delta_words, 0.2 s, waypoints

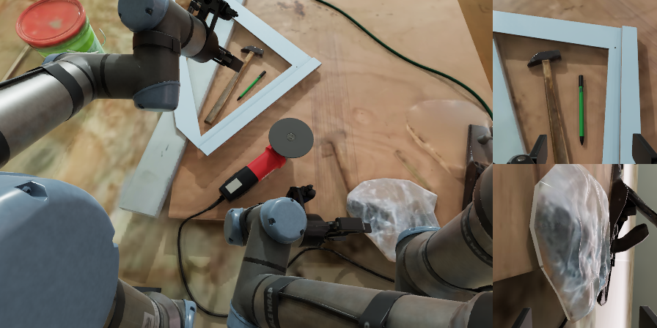R 248 698 142, 93 37 3, 37 -93 2, 88. L -62 551 551, 36 82 45, 79 0 -62, 74. Camera 752, -2 91 42, 100 2 0

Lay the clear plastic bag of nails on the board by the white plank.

R right 9 down 17 tipaway 0 close 21 L open 1
